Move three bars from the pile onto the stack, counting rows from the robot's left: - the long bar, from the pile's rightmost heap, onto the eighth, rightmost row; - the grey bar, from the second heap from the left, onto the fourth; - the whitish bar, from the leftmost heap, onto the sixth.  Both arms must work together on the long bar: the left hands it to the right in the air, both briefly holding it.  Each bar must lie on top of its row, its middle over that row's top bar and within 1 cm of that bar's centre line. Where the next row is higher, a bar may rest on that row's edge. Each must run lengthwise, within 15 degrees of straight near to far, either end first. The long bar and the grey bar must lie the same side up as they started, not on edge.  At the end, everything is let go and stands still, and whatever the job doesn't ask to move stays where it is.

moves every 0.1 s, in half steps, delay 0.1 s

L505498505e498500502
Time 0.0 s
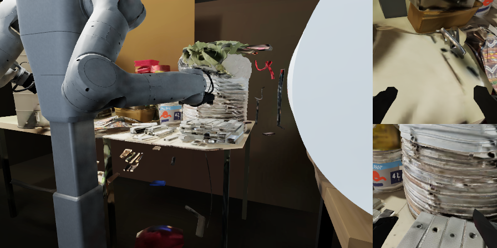C510 R510521492512527595599498488082e446502372 L338521532557559557572499430083e330504424

L522492518504504499500e494500509
L546482536510508498500e485500519
L569474550514514497500e477500529
L592468558516518497500e471498538
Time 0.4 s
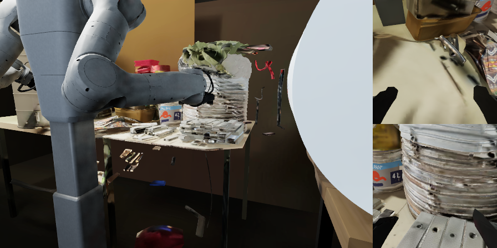C510 R510521492512527595599498488082e446502372 L343519537560555558569501428083e328504427

L613464558516518497500e466498545
L632462552515520495500e463494550
L644464540513522495500e460490556
L651472524511524496500e459486561
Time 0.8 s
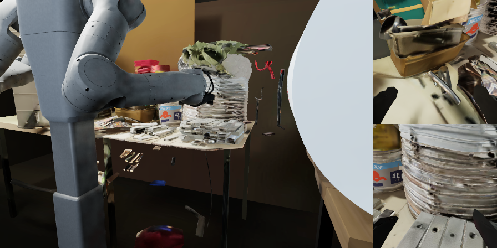C510 R510521492512527595599498488082e446502372 L366512548568547556561507421083e322503435

L654480505507524495500e459482563
L648494486502522498500e459478563
L638508468498520500500e461474562
L623524452494518503500e463470560
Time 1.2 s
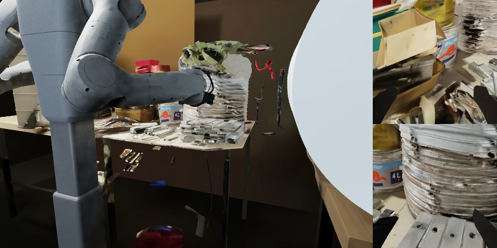C510 R510521492512527595599498488082e446502372 L396509549577542548550508413083e314499447

L605540441491516508500e464466558
L583552433488514510500e468464555
L560558430487510515500e470464548
L540564431487508517500e473464542
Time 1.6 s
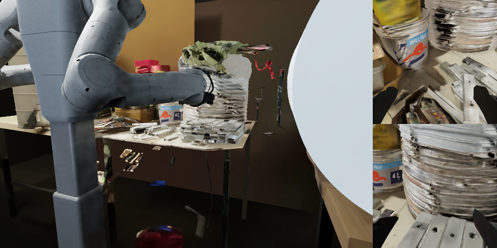C510 R510521492512527595599498488082e446502372 L415518538578549538542503409083e307493458

L524562434489506516500e478466537
L507560442491504516500e481468530
L499550449492504514500e484472523
L495538464494502511500e489480518
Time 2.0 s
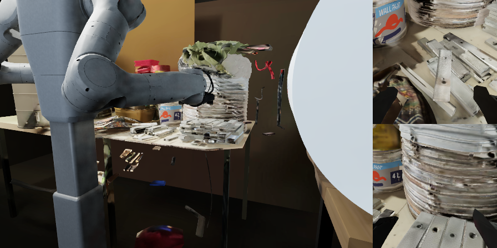C510 R510521492512527595599498488082e446502372 L419529527574559532539501408083e303487464

L498522480497502507500e494488513
L499508492e499496506
L500500498
hold
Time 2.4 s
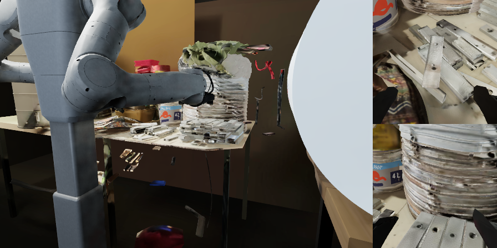C510 R510521492512527595599498488082e446502372 L419534522571564529538500408083e302484466

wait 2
L504498501500498500500e504504501
L516496507497494494500e509512504
L533492514493490487500e520524508
L549490521490484481500e529534515
L566488524488480478500e541542521
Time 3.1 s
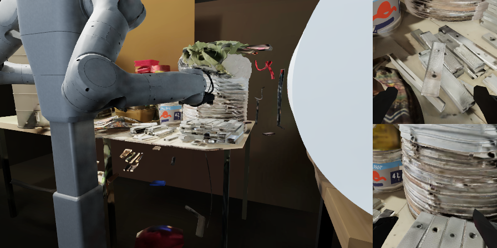C510 R510521492512527595599498488082e446502372 L423533524573561531543495410083e304487468

L580488524485478476500e553548531
L594488521483476475500e564548539
L604490511479478477500e576546549
L612494499477482484500e586542557
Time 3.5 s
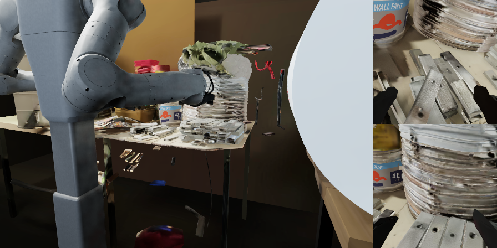C510 R510521492512527595599498488082e446502372 L439532528576553537556476421083e315496474

L617498486476486490500e596532565
L618504469475490497500e603520572
L611512452477494506500e608508575
L597518443483498516500e610494575
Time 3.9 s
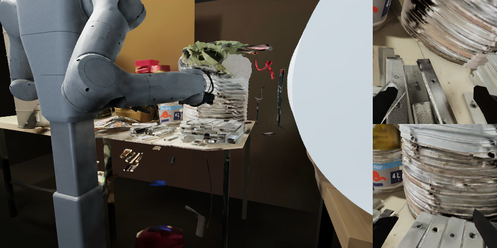C510 R510521492512527595599498488082e446502372 L460535523573558535564460434083e333501486

L578524438488500525500e609480573
L554530443494502532500e607468569
L533530451500504535500e599458563
L512530465507502537500e592452554
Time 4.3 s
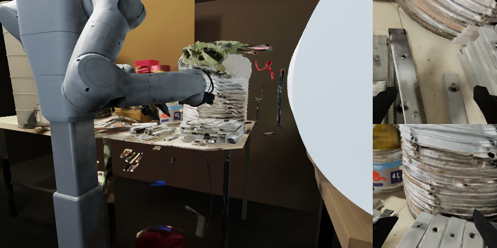C510 R510521492512527595599498488082e446502372 L472543511560575530572467439083e354498499

L494526479511502539500e582450544
L484520491513500534500e570452536
L480512504513500528500e554458526
L481508508512500522500e540468517
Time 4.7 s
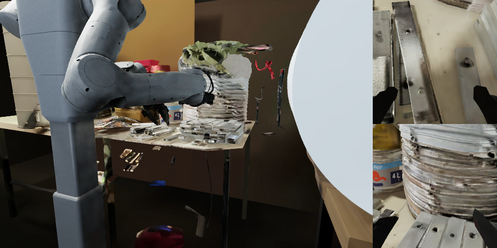C510 R510521492512527595599498488082e446502372 L469549506538586535578490438083e368490507

L489502508509500513500e524480510
L496500503505500505500e511490504
hold
hold
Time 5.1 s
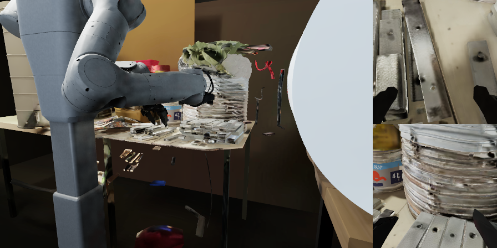C510 R510521492512527595599498488082e446502372 L467550507531587539578500438083e373486509

hold
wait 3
L503508507500492500486
L507516513500484500486
L505512507498486500491
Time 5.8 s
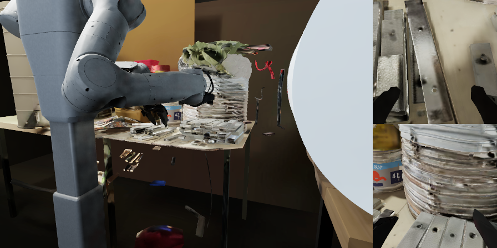C510 R510521492512527595599498488082e446502372 L467551508530586541581500441074e374486509

L505510503498488500484e521490502
L505512507500486500485e523486504
L507510513502488500491
L506512509500488500485
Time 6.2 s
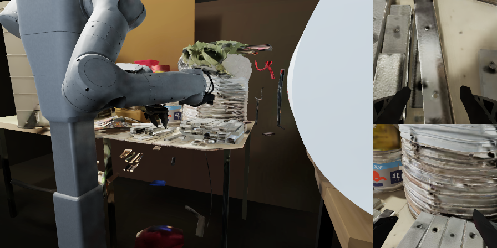C510 R510521492512527595599498488082e446502372 L468553510525587543586500449055e378485508

L503512507500488500486
L505510505500490500492e521488502
L505510505500490500500e522482506
L505502507
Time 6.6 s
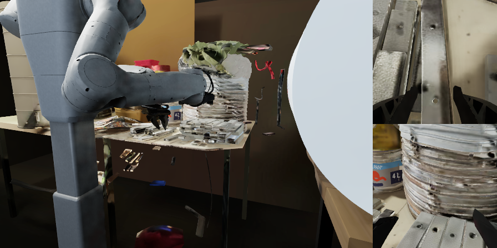C510 R510521492512527595599498488082e446502372 L469556511521587545590500457042e381485507

L502504502
L500508500
L500510500e507484507
L500510498e510480508
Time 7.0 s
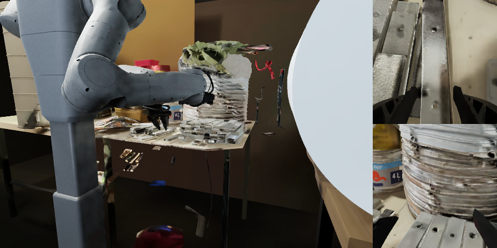C510 R510521492512527595599498488082e446502372 L469557512521587545591500458042e383483508

L503504504
L502506502
L502508500
L500508498e507486507
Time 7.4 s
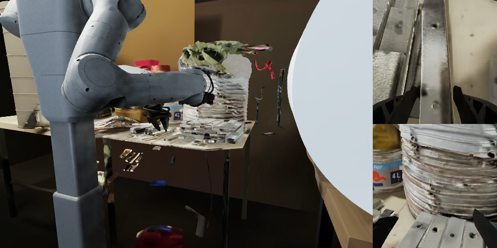C510 R510521492512527595599498488082e446502372 L469558512521586546591500458042e384481509

L500508498e509482506
L503504504
L502506502
L500508500
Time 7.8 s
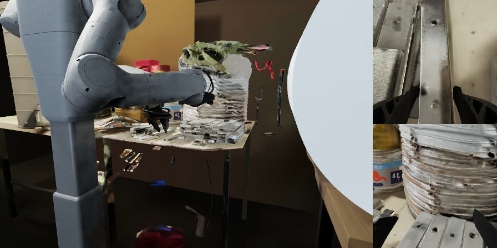C510 R510521492512527595599498488082e446502372 L469560512521586546591500458042e385479509

L500506498
L500504498500500500460e509484506
L502502498500500500460e510480508
L502500502500502500471
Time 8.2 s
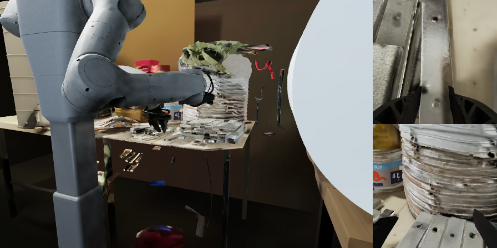C510 R510521492512527595599498488082e446502372 L469561512520587546591500459030e386478509

L502500502500502500471
L500500502500500500471
hold
hold
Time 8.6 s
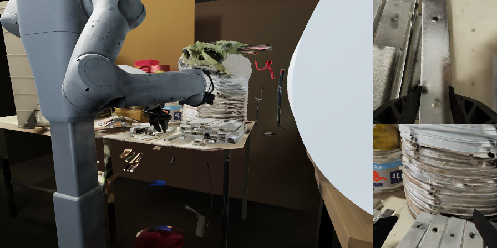C510 R510521492512527595599498488082e446502372 L469561512521587546591500458030e387477510

L497486494
L496470491
L493452485500508498490
L489444486500516498490
L482454491500528500490e472442536
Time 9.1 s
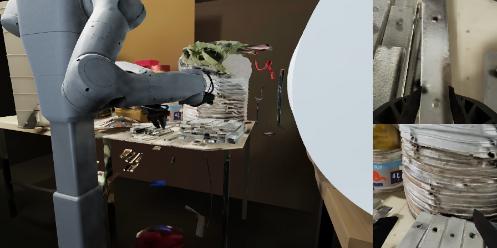C510 R510521492512527595599498488082e446502372 L468555509522587544589500455030e385474512

L479466498500536500490e464436537
L472472505504538501490
L472476503502538500490
L473478499500538500490
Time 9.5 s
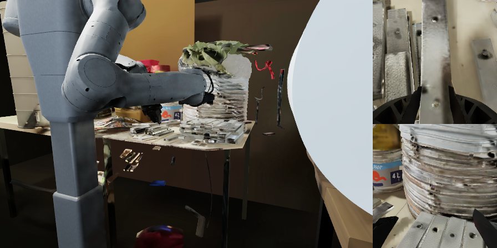C510 R510521492512527595599498488082e446502372 L464548507533587537575500434030e377464519

L472476503502538500490
L474476503502538500490
L472478503502536500490
L474476503502536500490
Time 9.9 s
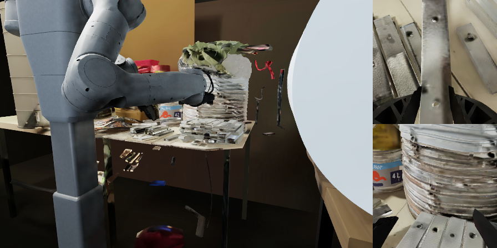C510 R510521492512527595599498488082e446502372 L459544506542587526553499416030e367456522

L472478501500538502490
L474476501500538500490
L474476503502536500490
L472478501502536500490
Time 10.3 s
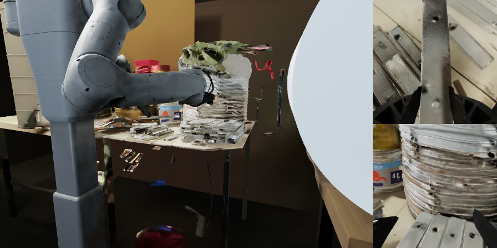C510 R510521492512527595599498488082e446502372 L455540505548587513528499404030e357448524

L474478501502536500490
L472478503502536500490
L474476503500538500490
L472478503500538502490
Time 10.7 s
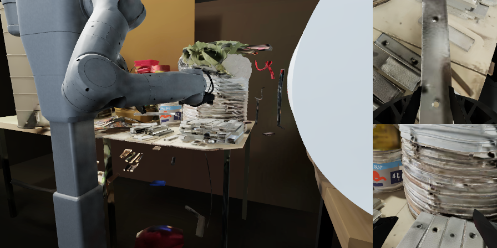C510 R510521492512527595599498488082e446502372 L450536504551586499500499400030e349441523

L475478507502536502490
L474478505502536500490
L474478505502536500490
L474478505502536500490
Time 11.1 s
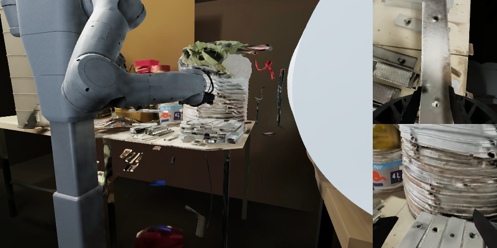C510 R510521492512527595599498488082e446502372 L444532503548586485471499404030e345434521

L476476503502536500490
L487486505502520500490
L497494507
hold
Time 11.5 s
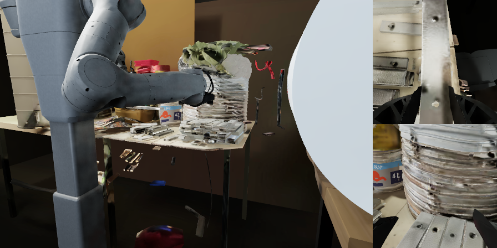C510 R510521492512527595599498488082e446502372 L441528503545586477454500411030e344429520

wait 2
R486496513500494500500e509504502
R448486547500474498500e537512511
R397470581499450496500e574520527
R357462592499430492500e605520539
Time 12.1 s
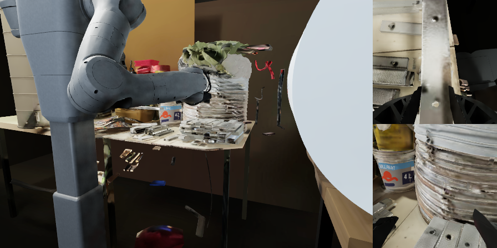C510 R502519497500528596600498501082e452503374 L441528503545586477454500411030e344429520

R331466577491418487500e626514553
R329482543482414481500e640500561
R348500502475416474500e641480565
R386520467468424471500e634464564
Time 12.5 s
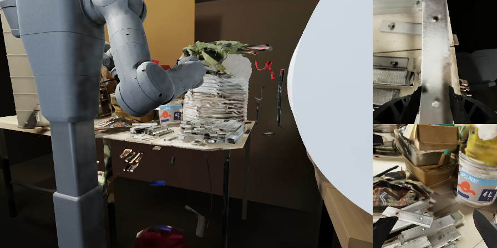C510 R469515509451539578582492556082e476504384 L441528503545586477454500411030e344429520

R428530444464436470500e617452557
R468532437464452470500e594448547
R494526444471466475500e569452534
R503516465483482485500e540468519
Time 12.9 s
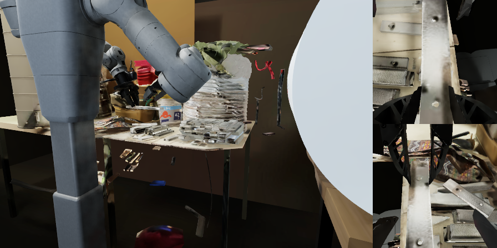C510 R456521497436566540551498586082e497495394 L441528503545586477454500411030e344429520

R504506487493494493500e516486507
R502502498
hold
hold
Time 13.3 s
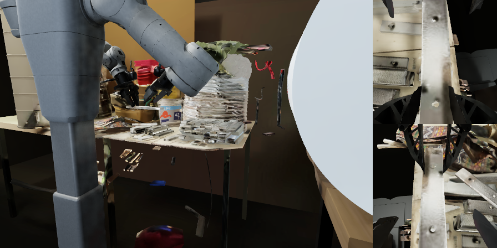C510 R456522495437571533546500589082e502492396 L441528503545586477454500411030e344429520

hold
hold
R498506500500500500489
R496512501500500500489
R494514501500502500482e513484493
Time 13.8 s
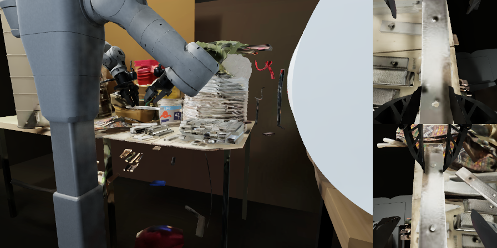C510 R456522495437571532546500589078e502492396 L441528503545586477454500411030e344429520

R492514501500502502487e517478493
R493514497500500500481
R492514500500500500488
R496514501500500500494
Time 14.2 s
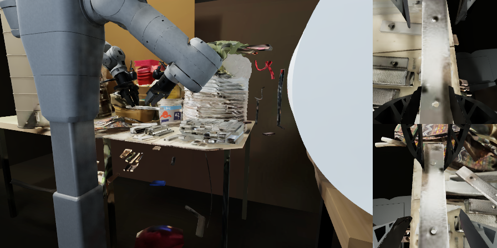C510 R455525495437571533547500588055e504489395 L441528503545586477454500411030e344429520

R498514500
R500514500e507490497
R498508500500500500460e510488498
R500504498500500500460
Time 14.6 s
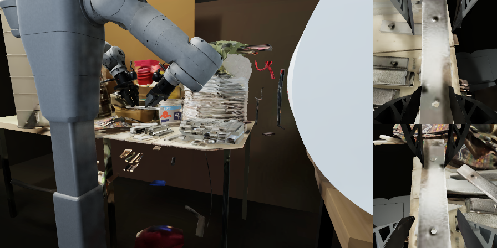C510 R454528495438571533547500588042e504489395 L441528503545586477454500411030e344429520

R500500500500500500465
R498500500500500500472
R498500500500500500472
R498500500500500500472
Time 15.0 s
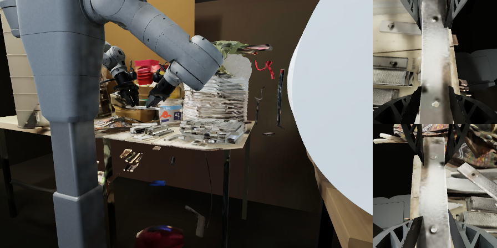C510 R455528495438571533547500588029e505488395 L441528503544586476454500411030e344429520

hold
L500500502500500500517
L500500502500500500517
L493486507500500500517
L488474510500500500505
L466456523500498500505
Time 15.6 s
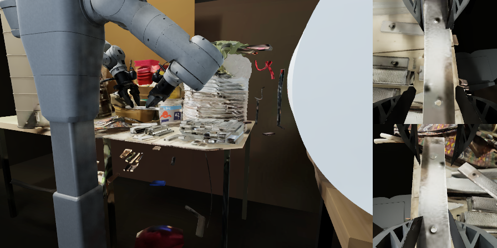C510 R454528495438571533547500588029e505488395 L440527504545586476454500411046e342428519

L445446531500496500500
L430440540499494496500
L424440541499494496500
L423440543499494496500
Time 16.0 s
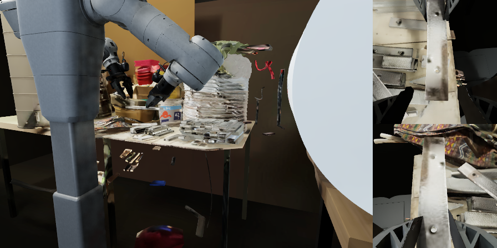C510 R454528495438571533547500588029e505488395 L429516509546586476455499411050e329423513

L425438543499494494500
L425440543499494494505
L427440542499494494505
L427438546499492494500
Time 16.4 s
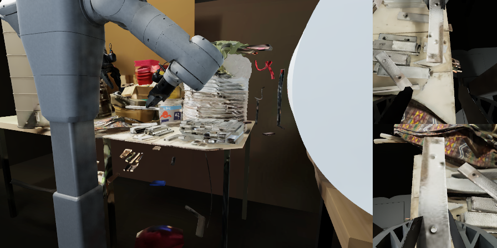C510 R454528495438571533547500588029e505488395 L413505517548584476457499410053e313424502

L425438547499492494500
L425440545501492494500
L425440545501492494500
L427438542499494494505
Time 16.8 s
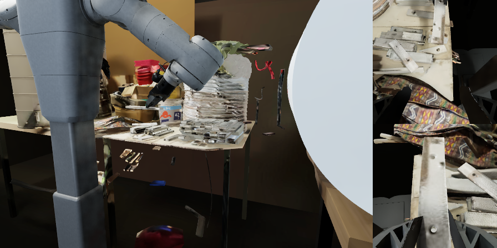C510 R454528495438571533547500588029e505488395 L398493525551583477460499408055e302429492

L427438544499494494505
L457464529501496496500
L488486512
hold
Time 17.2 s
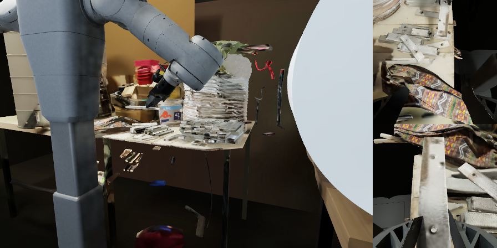C510 R454528495438571533547500588029e505488395 L386484532554581479463501407059e298434487

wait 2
Re502498500
R496498503502498502490e507492503
R488496502502496502490e516484507
R486498503502494500490e523476512
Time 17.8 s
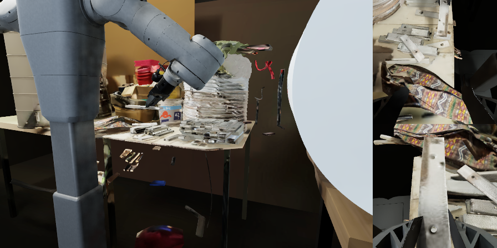C510 R454527495437570533546499589029e506487395 L386484532554581479463500407059e298434487

R484500503502492500490e530466517
R484500503502494500490e534458518
R492504501e536448516
R500506498e535440512
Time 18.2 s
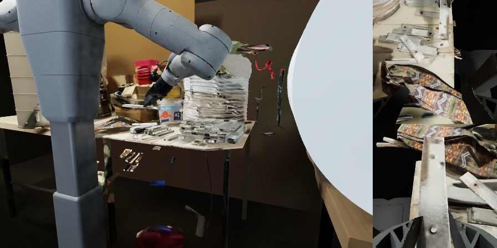C510 R451527496436569532543497590029e511480398 L386484532554581479463500407059e298434487

R511510496498504500490e534434508
R528514497496512501490e529426503
R546518495492520500490e526422495
R564518496492528500490e518418488
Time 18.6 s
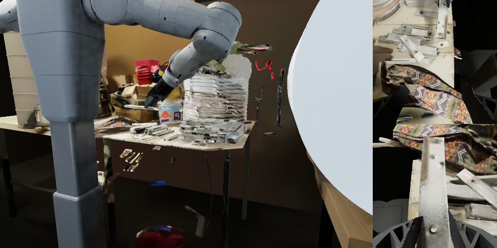C510 R454528496437569535548499588029e518466398 L386484531554581479463500407059e298434487

R585518496494536499490e510418478
R608518492493544497490e502420467
R626516488493552495490e495422460
R641512483495558495490e485428454
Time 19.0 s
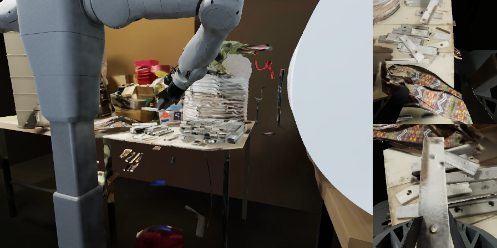C510 R472531496449571549570502571029e519450393 L386484531554581479463500407059e298434487

R654508473497564496490e478436447
R663504459499568496490e471446442
R665500446501570496490e464454440
R658500433502570498490e463464442
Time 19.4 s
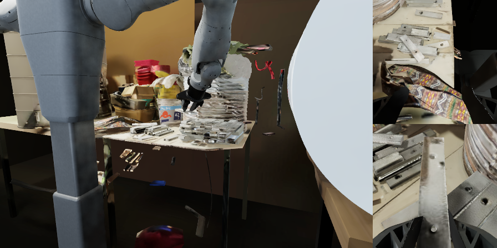C510 R499532492474572564593501538029e516438384 L386484531554581479463500407059e298434487

R646500421502568498490e461474444
R630502414502564498490e460482449
R608502414502558500490e463488454
R586504419500550502490e466494462
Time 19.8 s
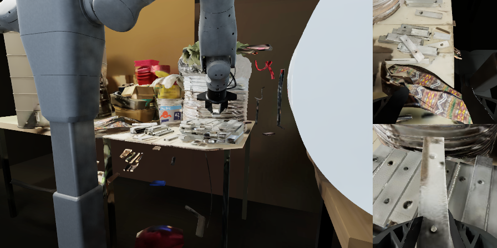C510 R531532475512571569599499485029e507432372 L386484531554581479463500407059e298434487

R568506428500540502490e472498469
R548506444502530502490e479500477
R528504464502518500490e487500486
R512502486500508500490e495500495
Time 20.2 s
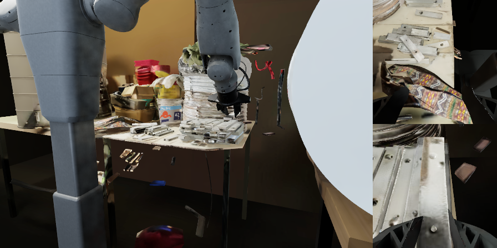C510 R543532462528571565592500460029e502431367 L386484531554581479463500407059e298434487

R503500495
hold
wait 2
R508508509498500500490
R512514520
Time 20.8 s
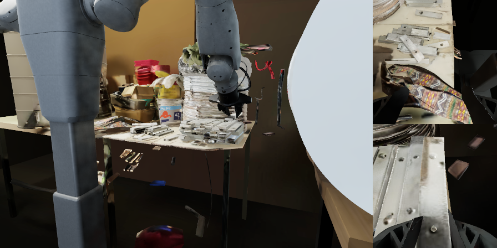C510 R544533461530571564591500458029e502431366 L386484531554581479463500407059e298434487

R513516528498498500490
R515516526496498501490
R517514525
R515514528498498500490
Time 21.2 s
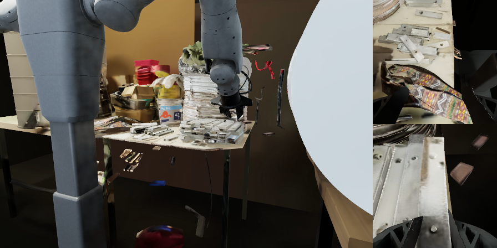C510 R547536466528572563591500459029e506434370 L386484531554581479463500407059e298434487

R513516524
R512512520498498500490
R511510516
R508504511
